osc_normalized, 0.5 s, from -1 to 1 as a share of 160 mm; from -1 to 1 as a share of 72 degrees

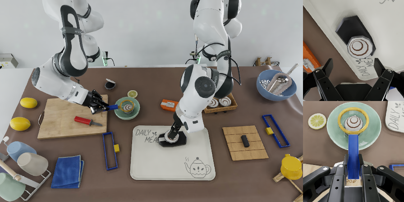R 501 -244 91, -12 61 -79, 98 20 0, 20. L 632 78 96, -9 -18 -98, 88 -48 1, 86. Camera 1044 -44 891, -58 3 -81, 3 100 1

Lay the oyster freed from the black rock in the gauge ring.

[0.000, 0.000, 0.000, 0.000, 0.000, 0.000, 0.99, 0.038, -0.048, 0.007, 0.004, 0.005, 0.006, -0.96]
